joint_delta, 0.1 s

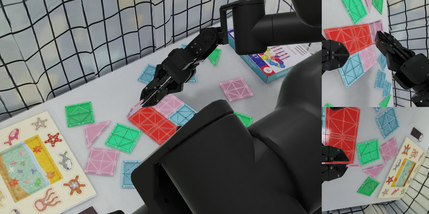R joints -48 -33 71 -80 -4 3 39, 492 28 61, 16 69 -70, 90 19 39, 6. L joints -24 29 -90 -98 48 -9 65, 376 -10 21, 87 -15 -46, -17 -99 0, 0. Camera -108 381 872, 53 -36 -77, -56 -83 0

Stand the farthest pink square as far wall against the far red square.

R466540494562455525581494 L500501500500502503502500
